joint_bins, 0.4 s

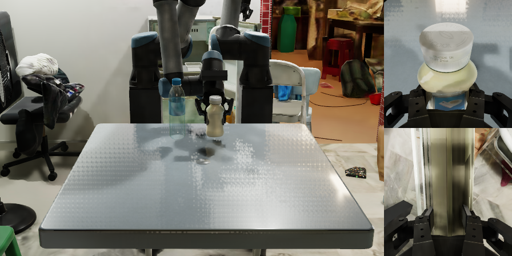R joints -193 -48 52 -84 -81 -39, 755 -245 252, -12 19 -98, 41 -89 -22, 36. L joints 18 -43 114 -215 -105 11, -628 -36 69, -81 0 -58, 0 100 0, 44. Camera -2289 47 562, 95 0 -30, 0 -100 -1

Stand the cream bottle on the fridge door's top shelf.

128 128 128 128 128 128 1 133 92 171 123 121 134 12
